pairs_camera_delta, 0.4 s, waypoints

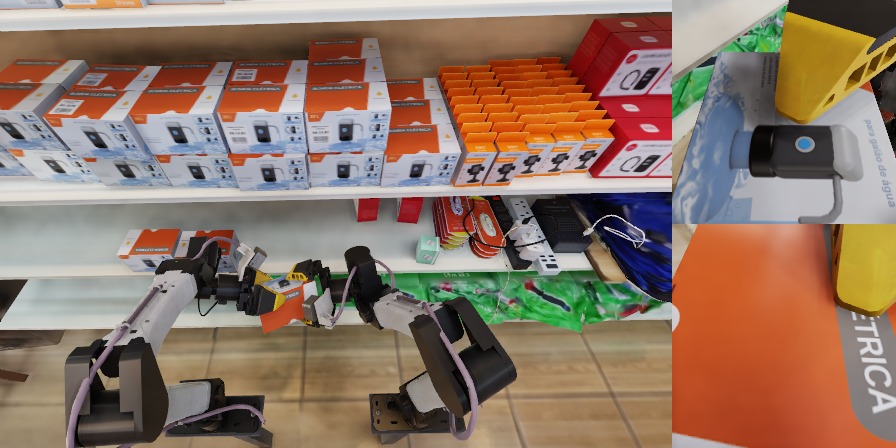R -96 171 754, -97 14 18, -19 -94 -30, 94. L -140 156 739, 90 16 40, 37 18 -91, 84. Camera 748, -1 -62 -78

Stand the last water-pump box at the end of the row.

R: position x=+0 y=+1 z=+4 rotation rx=-0.5 ry=+0.7 rz=-0.2 grip=-40 | L: position x=+1 y=+0 z=+0 rotation rx=+0.1 ry=+0.1 rz=+0.2 grip=-32
